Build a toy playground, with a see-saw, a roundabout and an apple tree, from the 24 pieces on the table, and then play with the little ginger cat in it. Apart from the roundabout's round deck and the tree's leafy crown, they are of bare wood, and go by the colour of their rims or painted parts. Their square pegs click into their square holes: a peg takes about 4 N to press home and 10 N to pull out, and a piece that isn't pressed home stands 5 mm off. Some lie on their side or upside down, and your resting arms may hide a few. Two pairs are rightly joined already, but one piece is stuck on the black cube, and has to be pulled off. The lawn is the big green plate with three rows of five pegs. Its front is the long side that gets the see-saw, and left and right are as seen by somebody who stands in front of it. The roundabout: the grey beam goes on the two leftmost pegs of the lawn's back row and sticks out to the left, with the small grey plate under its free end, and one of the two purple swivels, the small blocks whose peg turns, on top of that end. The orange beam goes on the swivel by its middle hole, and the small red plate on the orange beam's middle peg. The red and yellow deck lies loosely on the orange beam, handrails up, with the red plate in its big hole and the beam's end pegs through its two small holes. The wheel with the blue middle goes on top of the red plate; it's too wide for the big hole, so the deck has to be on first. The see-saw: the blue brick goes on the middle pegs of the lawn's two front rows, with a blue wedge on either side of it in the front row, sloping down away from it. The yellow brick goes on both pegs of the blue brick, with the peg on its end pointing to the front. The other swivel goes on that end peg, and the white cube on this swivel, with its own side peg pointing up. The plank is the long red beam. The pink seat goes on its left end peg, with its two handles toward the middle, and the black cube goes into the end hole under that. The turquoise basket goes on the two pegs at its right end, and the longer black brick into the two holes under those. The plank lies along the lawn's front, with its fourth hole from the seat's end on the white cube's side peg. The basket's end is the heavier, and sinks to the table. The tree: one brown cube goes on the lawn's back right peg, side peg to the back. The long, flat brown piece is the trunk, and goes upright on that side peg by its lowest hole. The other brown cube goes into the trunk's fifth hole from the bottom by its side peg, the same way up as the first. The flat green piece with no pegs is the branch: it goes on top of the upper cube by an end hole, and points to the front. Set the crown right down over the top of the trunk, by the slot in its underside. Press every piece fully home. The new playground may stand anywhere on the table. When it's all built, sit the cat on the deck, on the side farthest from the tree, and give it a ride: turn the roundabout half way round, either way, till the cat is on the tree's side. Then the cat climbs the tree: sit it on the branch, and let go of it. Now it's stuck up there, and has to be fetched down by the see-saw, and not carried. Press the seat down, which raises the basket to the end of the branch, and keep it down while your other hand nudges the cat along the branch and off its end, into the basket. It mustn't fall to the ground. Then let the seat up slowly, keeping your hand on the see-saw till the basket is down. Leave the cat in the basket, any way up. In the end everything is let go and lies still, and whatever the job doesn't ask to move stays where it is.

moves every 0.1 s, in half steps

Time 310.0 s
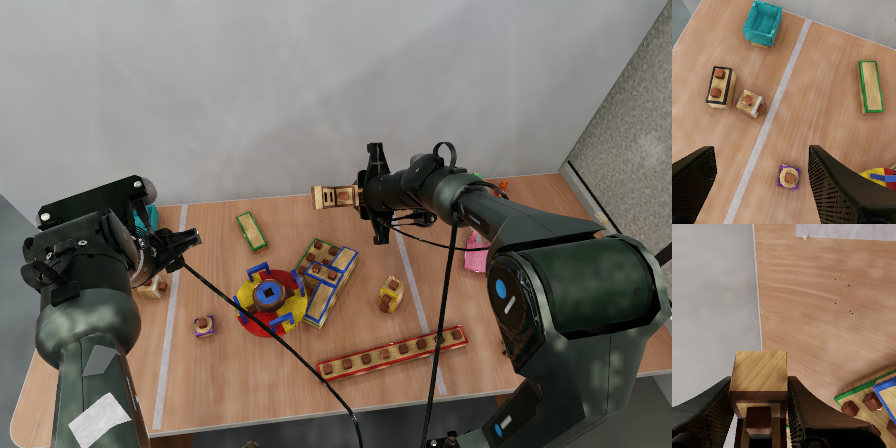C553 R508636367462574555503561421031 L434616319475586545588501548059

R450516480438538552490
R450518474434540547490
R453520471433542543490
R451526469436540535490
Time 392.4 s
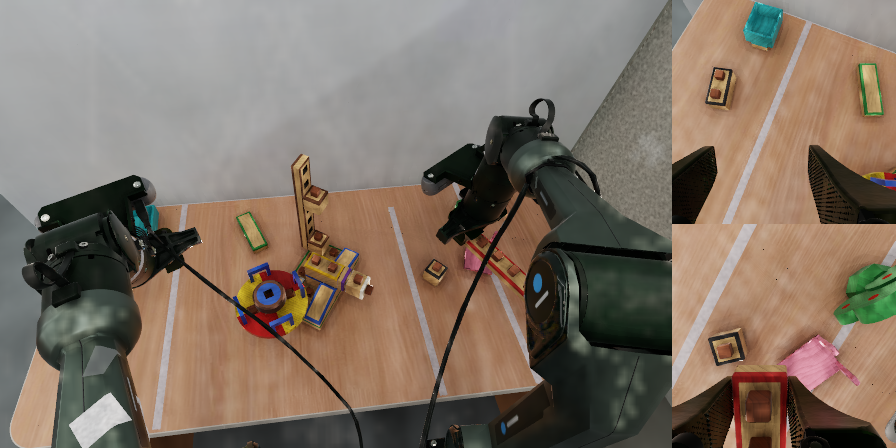C553 R554637344500600507577496564031 L433616319475585545587500549059

R474576463480450498490
R466564484490468499490
R466546498500486498490
R469532505502494498490
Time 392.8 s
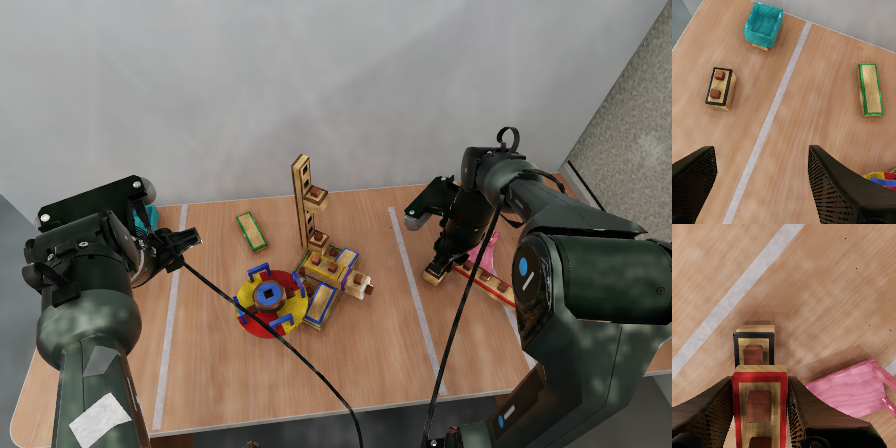C553 R549649340499600499564501577031 L433616319475585545587500549059

R481518504
R487510505
R494500503
R498496502
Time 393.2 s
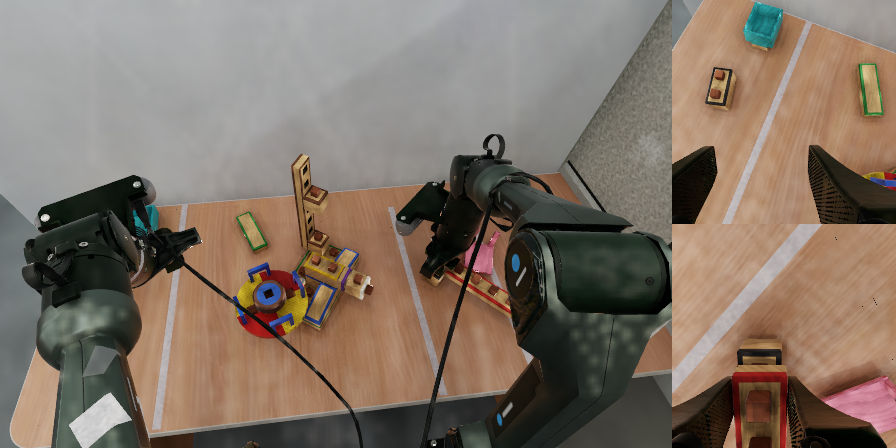C553 R547652340500600499564501577031 L433616319475585545587500549059

R500494502
R500492500
R500492502
R500492502
R500492500
R500492500
R500494500
R500494500
R500496500
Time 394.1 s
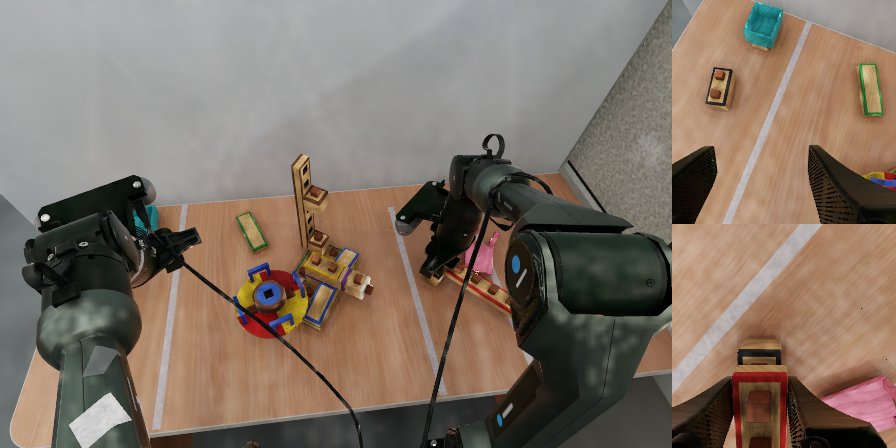C553 R547651340500600500564500577031 L433616319475585545587500549059

hold
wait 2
R496500500
R492502499
R492504499
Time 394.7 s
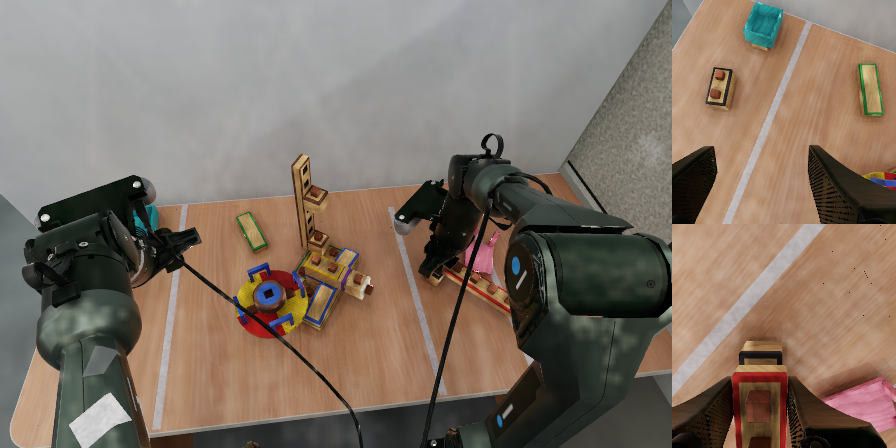C553 R546651340500600500563500577031 L433616319475585545587500549059

R496504498
R498504498
R498504498
R498504498
R500504498
hold
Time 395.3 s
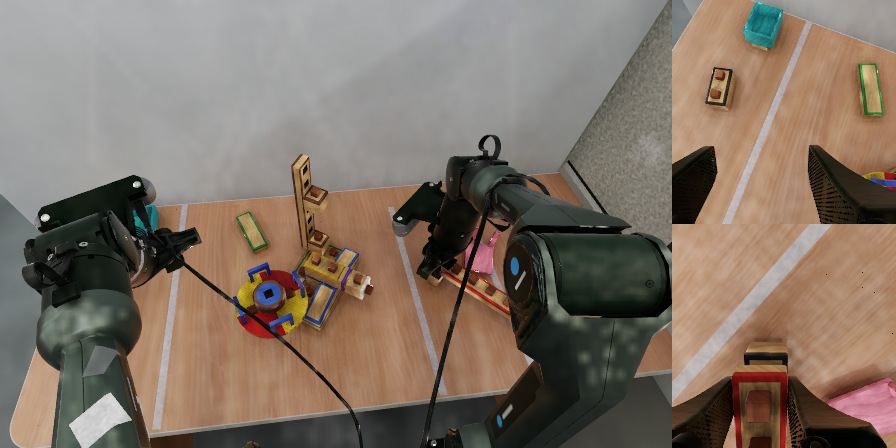C553 R546652340500600499564500577031 L433616319475585545587500549059

hold
hold
hold
R500502502
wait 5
R500504502
R500506502
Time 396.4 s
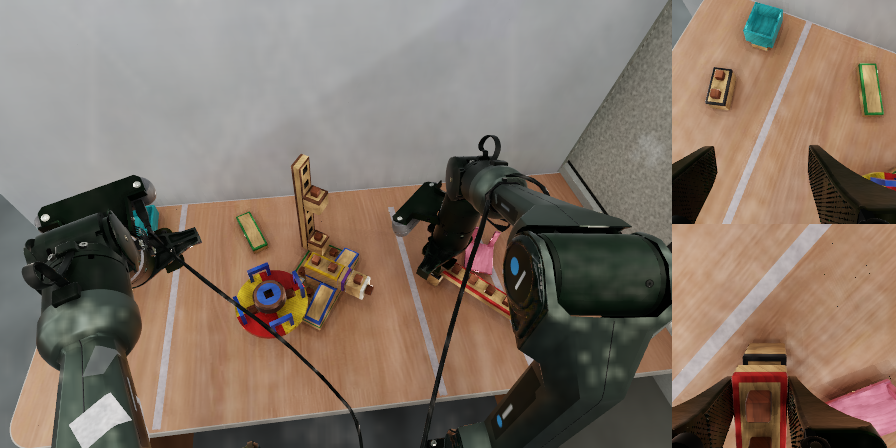C553 R546652340500600500564500577031 L433616319475585545587500549059

R500508500
R500506500
R500506498
R500508496
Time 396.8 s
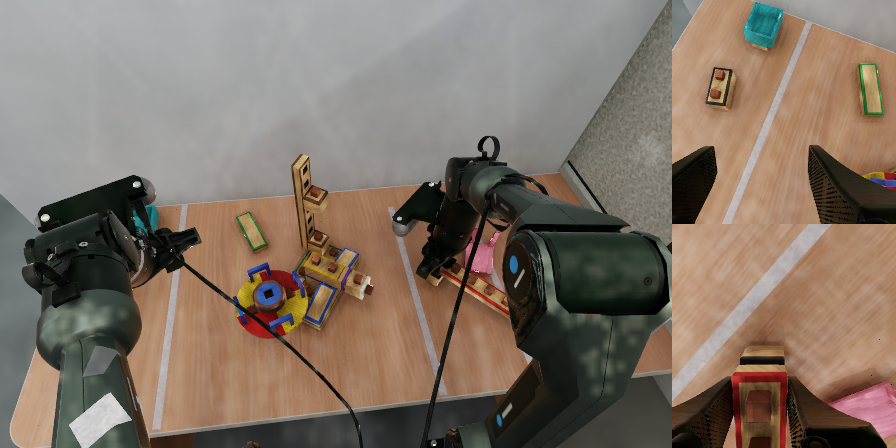C553 R546652340500600501564500577031 L433616319475585545587500549059

R501510494
R501514494
R501512494
R500506496
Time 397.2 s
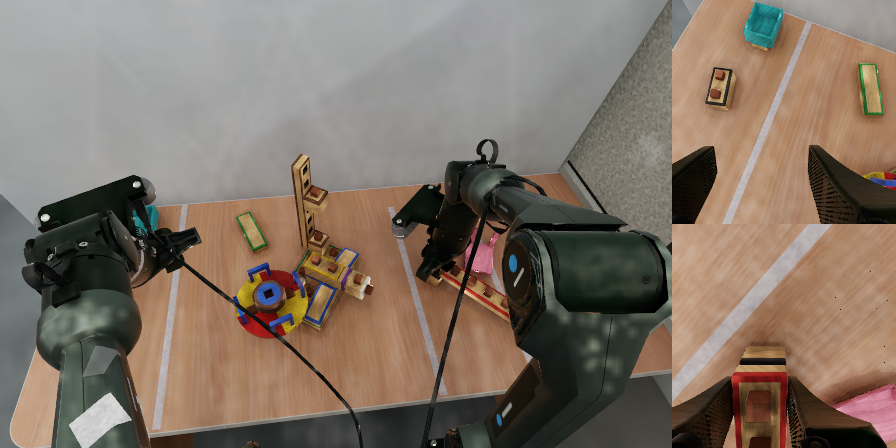C553 R546654340500600501563500577031 L433616319475585545587500549059

R500504496
R500504496
R500504496
R500502496
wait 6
R500508496496500500490
R500516496
R500520496
R501524494
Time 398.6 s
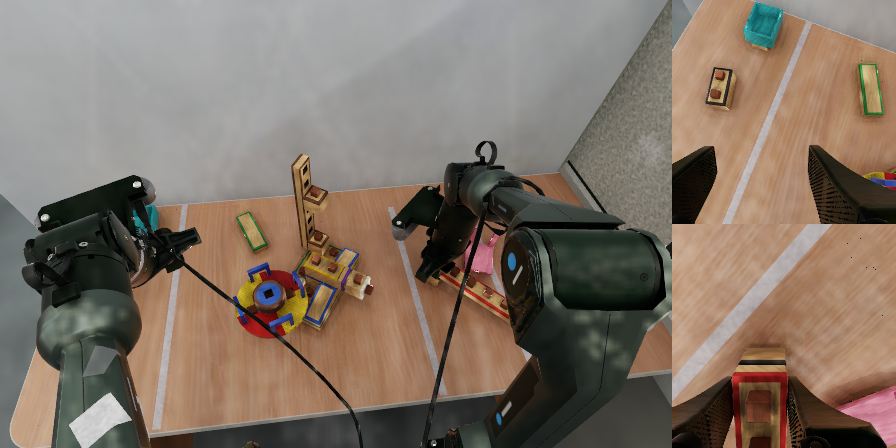C553 R546655340500600500563500577031 L433616319475585545587500549059

R501520494
R499516492
R500516496
R502516498
R502506500
R500496502500500500490
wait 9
R500500502
R500500500
R502498498507500509490
R504498496516500518490
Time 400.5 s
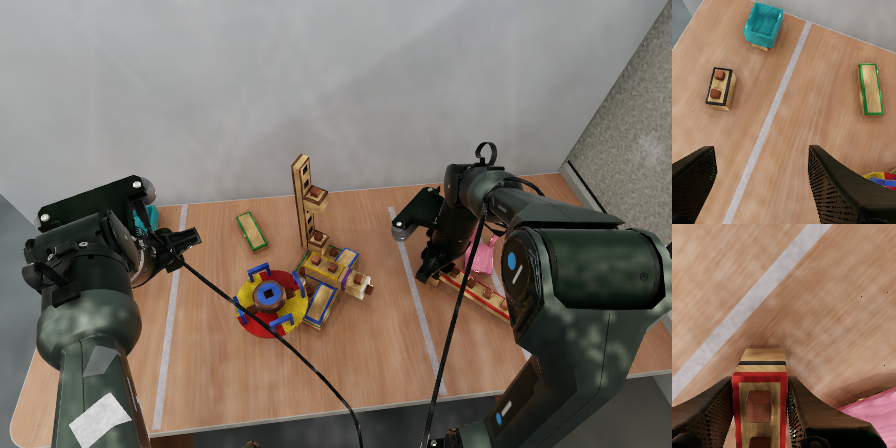C553 R546655340498600501563500577031 L433616319475585545587500549059

R507498495518500520490
R505498494516500518490
R502498496509500511490
R500500498505500507490
